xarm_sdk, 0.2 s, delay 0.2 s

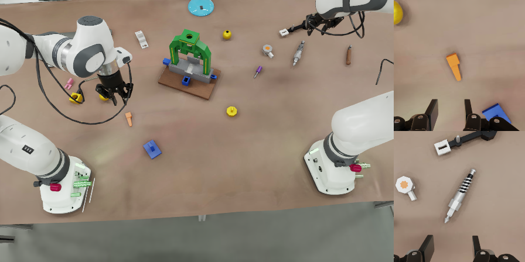R 475 -519 219, 12 -4 -99, 0 -100 4, 51. L 235 290 155, -18 0 -98, -5 -100 1, 35. Camera -315 14 1057, 41 -2 -91, -6 -100 -1
right.set_servo_cartesian([474.7, -518.7, 218.6, 177.9, -7.0, 0.3])
right.set_gripper_position(488)
left.set_servo_cartesian([234.9, 290.0, 154.9, 179.5, 10.5, -2.8])
left.set_gripper_position(339)

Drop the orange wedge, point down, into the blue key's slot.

right.set_servo_cartesian([474.6, -518.6, 218.6, 177.9, -7.0, 0.2])
right.set_gripper_position(479)
left.set_servo_cartesian([226.4, 288.8, 98.5, 180.6, 11.0, 17.4])
left.set_gripper_position(340)
